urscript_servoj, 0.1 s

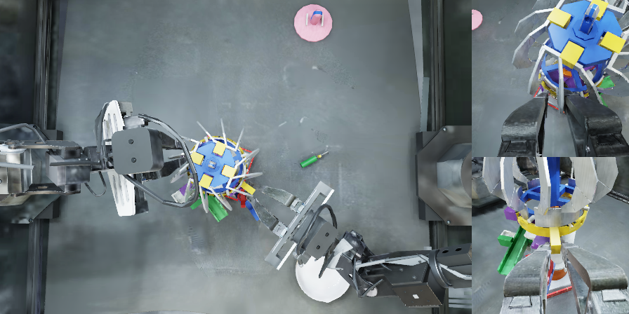R joints 28 9 38 80 -64 -43, -29 -22 168, 56 80 -23, 82 -58 0, 10. L joints 1 -22 40 18 26 -23, 29 91 216, 13 -72 -68, -99 -17 0, 9. Camera -4 6 721, 6 0 -100, 0 -100 0
servoj([0.4974, 0.1588, 0.6587, 1.3890, -1.1135, -0.7438]) # right
rq_move(214) # right
servoj([0.0104, -0.3843, 0.7012, 0.3087, 0.4488, -0.3981]) # left
rq_move(216) # left

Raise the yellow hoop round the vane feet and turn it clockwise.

servoj([0.4599, 0.1057, 0.7465, 1.2818, -1.0376, -0.6865]) # right
rq_move(255) # right
servoj([0.0095, -0.3843, 0.7012, 0.3081, 0.4488, -0.3981]) # left
rq_move(220) # left
